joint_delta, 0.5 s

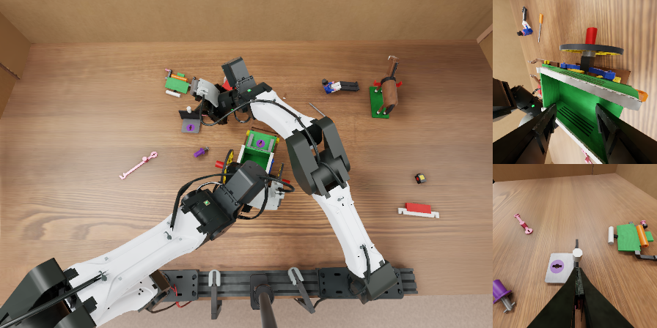R joints 31 154 123 -18 -45 -35, 483 165 44, 5 85 -53, 99 -9 -6, 4. L joints -50 79 42 -17 -16 60, 256 21 116, 58 -26 -77, -77 15 -62, 56. Camera 59 26 791, 32 0 -95, -2 -100 0

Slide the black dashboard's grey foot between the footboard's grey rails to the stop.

R439300285519482456496 L500518495493498494499
